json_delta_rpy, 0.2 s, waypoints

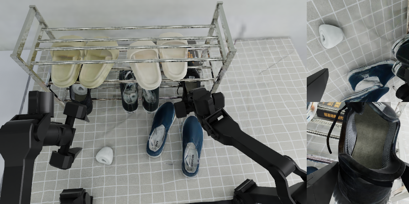R 378 -143 139, 83 7 -55, 16 -98 12, 60. L 200 256 236, 30 -27 -92, 89 -26 36, 85. Camera -20 37 864, 47 -2 -88, -4 -100 0

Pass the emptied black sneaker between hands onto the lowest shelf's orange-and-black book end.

{"right": {"position": {"x": 0.6, "y": 0.1, "z": -4.5}, "rotation": {"roll": -0.2, "pitch": 0.1, "yaw": -0.3}, "grip": 0.24}, "left": {"position": {"x": 0.0, "y": 0.4, "z": 0.7}, "rotation": {"roll": 0.2, "pitch": 0.4, "yaw": 0.3}, "grip": 1.00}}
